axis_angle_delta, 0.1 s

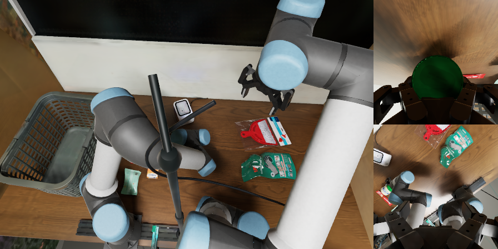R 276 -203 576, 0 0 -100, -66 -75 0, 85. L 425 153 34, 16 81 -57, -98 19 0, 63. Camera -145 -12 1081, 55 2 -83, 5 -100 1

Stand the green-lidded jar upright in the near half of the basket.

right position: 0.0 0.0 0.0
left position: 0.0 0.0 2.2; rotation: -0.80 0.39 -0.45 2.8; gripper: 2.3
